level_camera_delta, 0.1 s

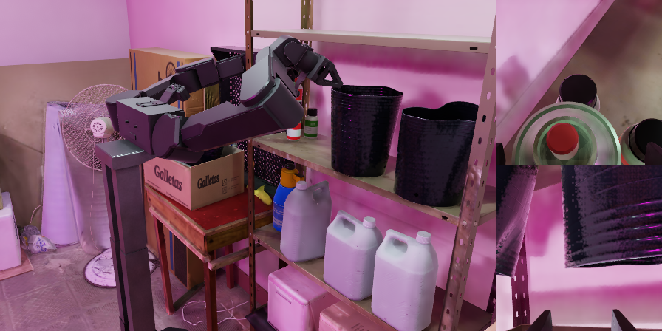R 240 181 1161, 81 55 20, -20 -7 98, 33. L 179 279 1673, 73 61 -31, -38 -2 -92, 77. Camera 848, 0 34 94, 100 0 0

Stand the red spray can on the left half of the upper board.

R500500500500500500504 L481492508500500501501
